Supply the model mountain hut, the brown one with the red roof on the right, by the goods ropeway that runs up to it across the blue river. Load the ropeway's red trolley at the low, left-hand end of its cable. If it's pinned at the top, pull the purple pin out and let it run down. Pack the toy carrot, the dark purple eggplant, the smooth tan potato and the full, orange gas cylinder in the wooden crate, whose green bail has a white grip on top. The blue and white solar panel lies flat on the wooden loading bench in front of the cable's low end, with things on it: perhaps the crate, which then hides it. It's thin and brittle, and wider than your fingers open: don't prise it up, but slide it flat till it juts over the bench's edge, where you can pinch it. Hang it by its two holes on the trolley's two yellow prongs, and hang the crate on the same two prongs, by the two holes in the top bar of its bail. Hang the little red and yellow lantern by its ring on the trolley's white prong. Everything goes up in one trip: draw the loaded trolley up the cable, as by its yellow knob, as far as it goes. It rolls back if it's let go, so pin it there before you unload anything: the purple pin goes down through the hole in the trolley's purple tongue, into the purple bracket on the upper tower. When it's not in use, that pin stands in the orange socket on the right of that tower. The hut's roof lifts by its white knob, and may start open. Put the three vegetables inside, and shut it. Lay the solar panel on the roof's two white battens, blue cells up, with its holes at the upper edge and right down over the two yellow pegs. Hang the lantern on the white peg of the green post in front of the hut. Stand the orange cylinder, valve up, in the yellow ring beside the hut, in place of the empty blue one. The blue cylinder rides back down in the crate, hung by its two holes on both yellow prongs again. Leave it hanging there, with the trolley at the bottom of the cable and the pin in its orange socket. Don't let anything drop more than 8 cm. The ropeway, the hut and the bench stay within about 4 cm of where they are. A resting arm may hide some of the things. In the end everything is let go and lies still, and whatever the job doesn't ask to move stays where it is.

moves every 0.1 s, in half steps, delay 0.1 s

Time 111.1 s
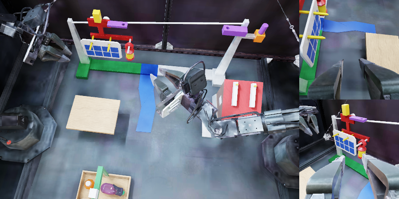C564 R507634343433501574573511567024 L437652363580559493502485401023

R605502524472456505505 L515508394496512541500
R606504522469466496500 L511508410498512535500
R608508524470476484500 L510504422501512530500
R607510525469490471500 L511500432503512527506
R590514518474496467500 L511498439506512523506
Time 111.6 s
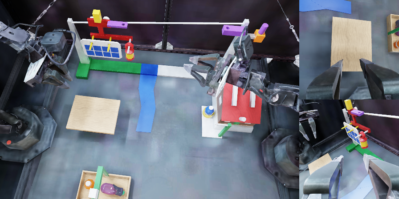C564 R527631349415510552553531579028 L440652342561578484500480402024

R566514517481506472500 L509498462507510515500
R570504519484520467500 L509498465508510513500
R587498529486532456500 L510496461508508513500
R608492541493550451505 L515496447508512513500
R616490544497562452505 L514496444511514512500
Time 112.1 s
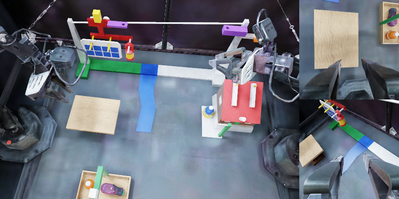C564 R548632354429542557570532564029 L442652330546587482496482402029

R620488542508572457505 L515496447512512511500
R622484538517578461500 L515494447513512509500
R628482540530580470500 L516494445513510506506
R630482541539580476500 L516494445511510505506
R600496545533560481500 L518496442512510504505
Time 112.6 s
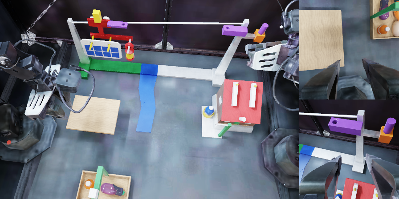C564 R577627362484547587599509513035 L444651317537592485492488401033

R572510547523540484500 L518496442513508502500
R535524544509518487500 L520496436514508497500
R518528537502508490500 L522494433513506495500
R502526521498502492500 L524494427511506491500
R498522510498500492500 L526492423511504488500
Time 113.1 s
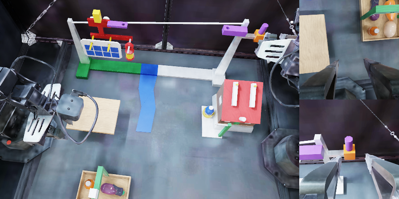C564 R590626370507535593599504490035 L447650303534594491490495401036

R495520504497498493500 L527492412510502485507
R495518504497498493500 L527490405509500484507
R496520502497500493500 L531488385505500482507
R496518502497500493500 L534488373503500478500
R497520501497500493500 L536498384502502480500
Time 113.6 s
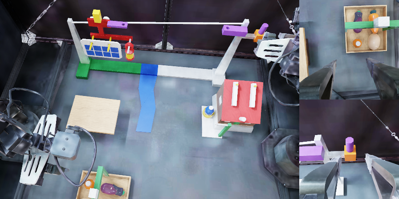C564 R590626370507535594600504491035 L450650285540591497492500400043

R498520503497500493500 L536506399503506482500
R496518502497500493500 L538516439501504488500
R498518503497500493500 L533522467501504491500
R496518502497500493500 L524514487500502493500
R499518502497500493500 L515506496
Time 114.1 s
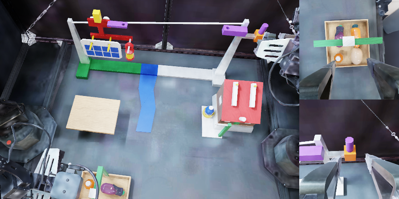C564 R590626370507535594600504491035 L456653266548588497492501400045

R496518502497500493500 L509504501
R496518502497500493500 L508504503
R496518502497500493500 L507504505
R496518502497500493500 L507502505
R496518502497500493500 L507502505
R496518502497500493500 L507502505
R496518502497500493500 L507502505
R499514502497500493500 L507502505
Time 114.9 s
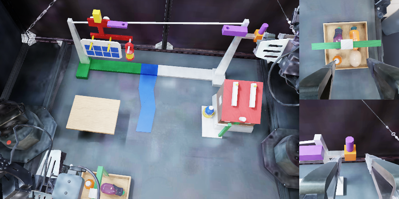C564 R589627370507535593600503491035 L457653266549587497492501400045

R500508500 L505504503
R500506500 L503504502
R500506500 L503504502
R500506500 L502504504
L502504504
L502504504
L502504504
L503504502
hold
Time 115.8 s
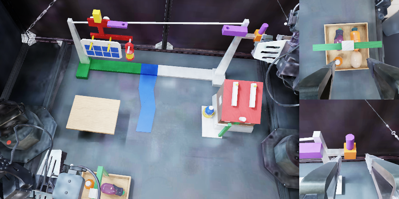C564 R589628371508536593600501491035 L458653266549587497492501400045

hold
hold
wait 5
L507512500
L516524501500498500500
L524534504500496500493
